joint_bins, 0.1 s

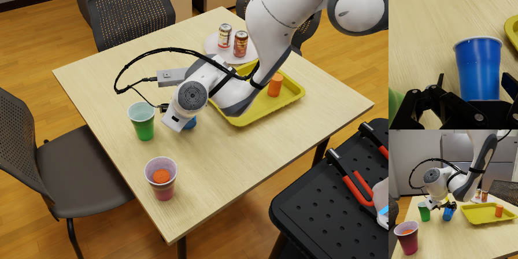R joints 22 43 4 -105 -86 146 -55, 649 235 64, 59 -30 -74, -46 -89 0, 88. Camera 2 669 836, 53 -40 -75, -61 -79 -1

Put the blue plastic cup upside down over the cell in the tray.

129 128 127 128 127 129 130 255
